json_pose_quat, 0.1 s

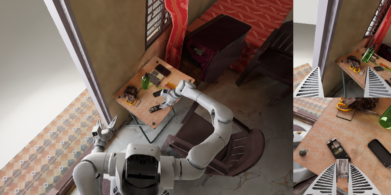R 549 -123 58, 4 34 -94, 99 -12 0, 31. L 340 266 195, 93 1 -37, 13 -95 29, 119. Camera -123 -3 1322, 50 1 -86, 7 -100 3
{"right": {"position": [0.549, -0.123, 0.058], "rotation": [0.116, -0.739, -0.651, -0.129], "gripper": 0.031}, "left": {"position": [0.340, 0.266, 0.195], "rotation": [0.086, 0.815, 0.137, 0.557], "gripper": 0.119}}

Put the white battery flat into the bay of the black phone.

{"right": {"position": [0.546, -0.104, 0.060], "rotation": [0.130, -0.678, -0.713, -0.120], "gripper": 0.027}}
